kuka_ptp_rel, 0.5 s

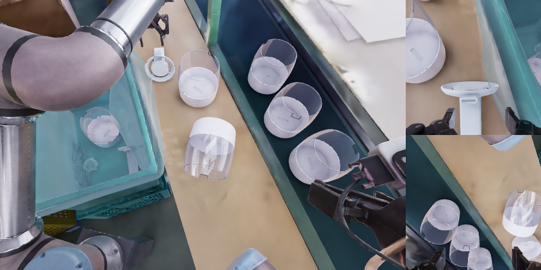R joints 60 -146 115 -84 -77 -28, 256 -193 415, 48 -1 -88, -2 100 -2, 88. L joints 86 -42 47 -79 -97 -22, 740 322 137, -27 -11 -96, -34 94 -1, 70. Camera 150 31 740, 41 3 -91, 22 -97 6

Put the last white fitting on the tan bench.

L: PTP_REL {A1 6.18, A2 -17.91, A3 22.15, A4 -12.89, A5 -9.15, A6 8.36}
L: GRIP(69.7)
